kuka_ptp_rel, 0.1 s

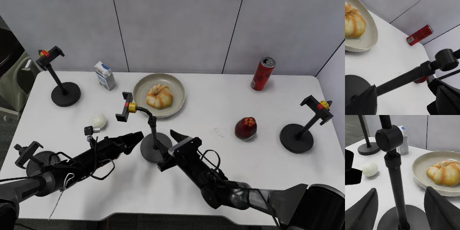R joints 54 103 -40 19 -45 -6, 309 32 166, 74 62 -24, 62 -78 -8, 44. L joints -8 87 -22 49 -55 -75, 311 126 167, 65 -71 -26, -29 -55 79, 58. Camera -9 -4 846, 51 2 -86, 4 -100 -1

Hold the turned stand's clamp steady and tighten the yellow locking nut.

R: PTP_REL {A1 -2.39, A2 -0.71, A3 -0.67, A4 -6.99, A5 0.59, A6 1.42}
R: GRIP(49.9)
L: PTP_REL {A1 -1.32, A2 -2.67, A3 1.54, A4 -3.42, A5 0.51, A6 -1.71}
L: GRIP(66.2)
